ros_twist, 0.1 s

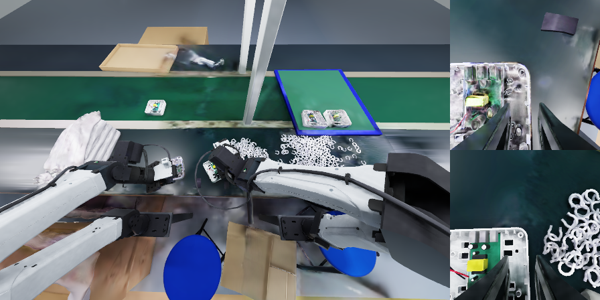R 248 7 41, 51 28 -81, 48 -88 0, 27. L 171 228 31, 14 -46 -88, -96 -29 0, 29. Camera 57 -5 562, 42 2 -91, 2 -100 -1

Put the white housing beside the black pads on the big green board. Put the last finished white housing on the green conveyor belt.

right_twist: {linear: {x: 0.002, y: 0.000, z: -0.005}, angular: {x: 0.00, y: 0.00, z: 0.00}}
right_gripper: {position: 0.028}
left_twist: {linear: {x: 0.001, y: 0.000, z: -0.003}, angular: {x: 0.00, y: 0.00, z: 0.00}}
left_gripper: {position: 0.028}
